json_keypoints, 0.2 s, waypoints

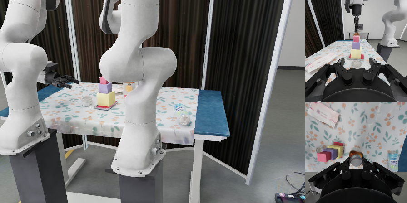R 406 -61 205, 0 -1 -100, 6 -100 1, 39. L 385 259 119, 6 -97 -23, -100 -6 0, 85. Camera -744 -488 519, 90 23 -37, 25 -97 0
{"right": {"points": [406.3, -60.3, 325.4, 404.1, -31.7, 205.2, 407.6, -90.7, 205.7]}, "left": {"points": [378.2, 375.8, 146.2, 332.9, 255.8, 119.4, 437.6, 262.3, 118.9]}}

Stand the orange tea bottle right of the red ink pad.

{"right": {"points": [408.3, -54.7, 323.9, 407.5, -45.2, 203.9, 408.6, -65.4, 204.0]}, "left": {"points": [378.2, 375.7, 146.4, 332.8, 255.8, 119.3, 437.6, 262.2, 118.8]}}
